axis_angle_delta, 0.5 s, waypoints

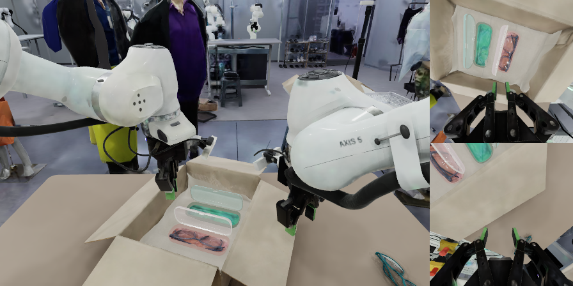R 399 -189 121, 9 -5 -99, 61 -78 10, 63. L 476 112 153, 5 -3 -100, -100 4 -5, 25. Camera -99 -18 565, 90 3 -44, 3 -100 -2

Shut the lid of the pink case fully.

right position: -0.7 -7.5 -2.2; rotation: 0.23 0.24 -0.94 10.1; gripper: 6.3
left position: 1.8 -7.3 -1.7; rotation: 0.13 0.14 -0.98 17.4; gripper: 0.7
